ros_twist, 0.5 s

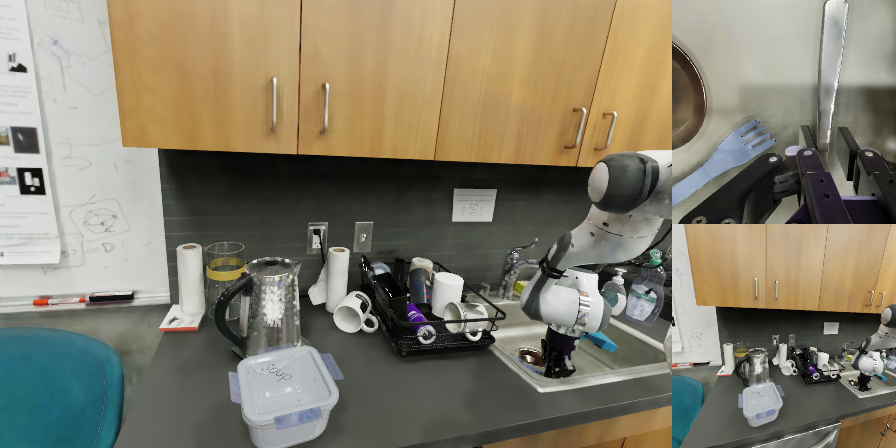R 364 -476 30, 1 -2 -100, -78 63 -2, 21. Camera 55 516 670, 80 -54 -26, -55 -84 6

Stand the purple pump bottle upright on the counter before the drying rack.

twist: {linear: {x: 0.018, y: 0.101, z: 0.122}, angular: {x: -0.14, y: -0.15, z: 0.65}}
gripper: {position: 0.059}
